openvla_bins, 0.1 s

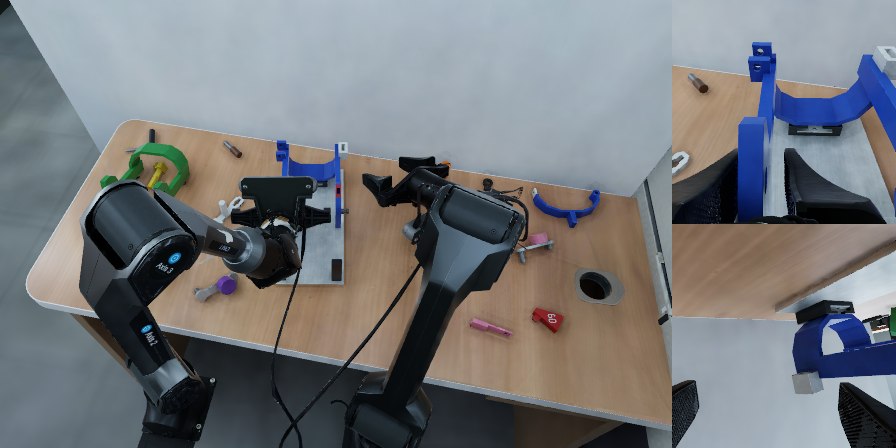R 94 -95 947, -64 -36 68, -76 37 -53, 90. L -92 -46 917, -1 -44 90, 100 -1 1, 26. Camera 807, 1 -57 -82

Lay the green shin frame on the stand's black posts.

128 128 128 128 128 128 255 128 129 126 128 128 128 73
